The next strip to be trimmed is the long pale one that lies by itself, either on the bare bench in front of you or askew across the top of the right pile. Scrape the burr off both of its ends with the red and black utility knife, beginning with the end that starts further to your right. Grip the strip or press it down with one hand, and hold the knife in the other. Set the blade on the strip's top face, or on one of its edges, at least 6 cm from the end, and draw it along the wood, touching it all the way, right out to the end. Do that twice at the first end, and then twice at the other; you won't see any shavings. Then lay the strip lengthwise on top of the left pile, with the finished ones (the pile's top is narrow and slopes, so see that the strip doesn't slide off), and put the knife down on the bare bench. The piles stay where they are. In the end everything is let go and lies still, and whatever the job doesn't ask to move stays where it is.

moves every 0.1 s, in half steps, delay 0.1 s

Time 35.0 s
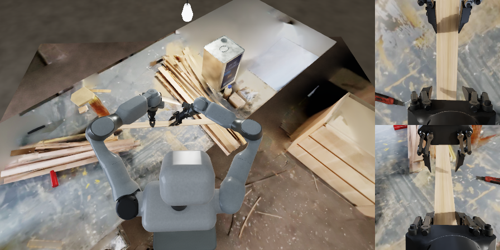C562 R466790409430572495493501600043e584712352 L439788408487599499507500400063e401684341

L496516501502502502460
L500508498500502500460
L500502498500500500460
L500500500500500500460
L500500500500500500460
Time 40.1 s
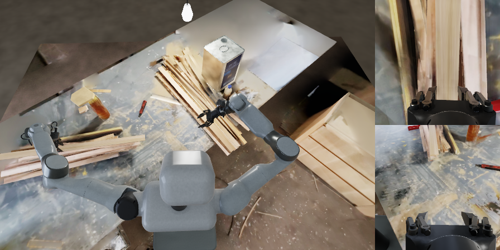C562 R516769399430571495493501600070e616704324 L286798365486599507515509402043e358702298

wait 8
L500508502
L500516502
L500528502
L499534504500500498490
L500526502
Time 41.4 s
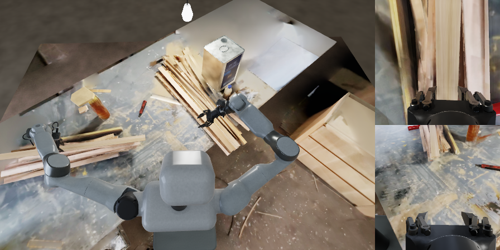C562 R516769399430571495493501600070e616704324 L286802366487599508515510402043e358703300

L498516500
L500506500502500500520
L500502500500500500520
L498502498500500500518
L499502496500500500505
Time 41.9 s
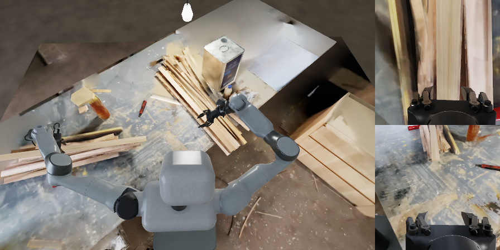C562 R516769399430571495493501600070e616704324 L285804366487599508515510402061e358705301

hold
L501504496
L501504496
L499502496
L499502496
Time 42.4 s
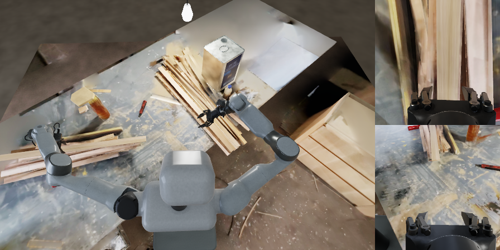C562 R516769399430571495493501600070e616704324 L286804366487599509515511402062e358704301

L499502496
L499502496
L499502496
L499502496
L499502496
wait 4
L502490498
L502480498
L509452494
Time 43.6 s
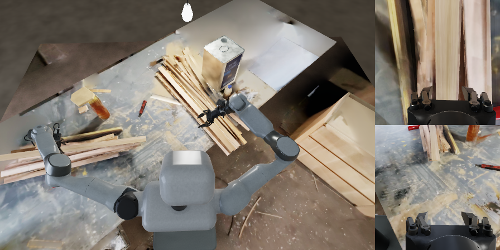C562 R516769399430571495493501600070e616704324 L286802366487599509515511402062e357703296

L513432486
L525418466
L536416444
L542430447
L541440462505504497500
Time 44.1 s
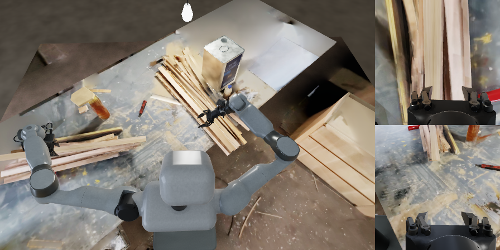C562 R516769399430571495493501600070e616704324 L290783353486599507516509402062e354701279

L527458477
L520474492
L509486496e502492488
L505496503e502476498
L497496495
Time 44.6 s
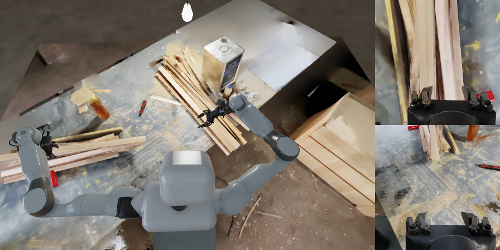C562 R516769399430571495493501600070e616704324 L294777350487599509514511402062e352707267

hold
hold
hold
hold
hold
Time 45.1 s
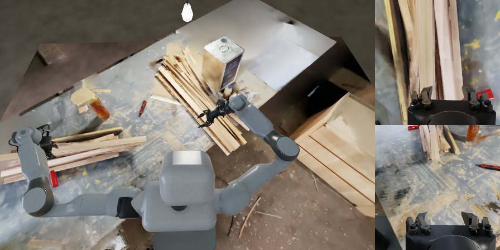C562 R516769399430571495493501600070e616704324 L294777349487599509514511402062e353705267

hold
hold
hold
hold
hold
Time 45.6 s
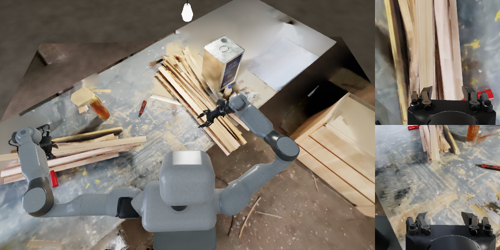C562 R516769399430571495493501600070e616704324 L294777349487599509514511402062e353705267

hold
hold
hold
hold
hold
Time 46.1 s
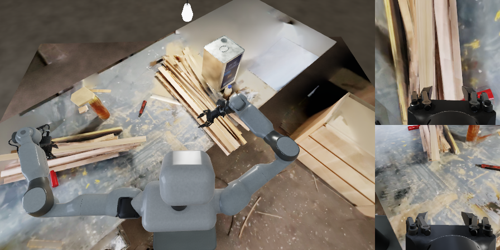C562 R516769399430571495493501600070e616704324 L294777349487599509514511402062e353705267

done
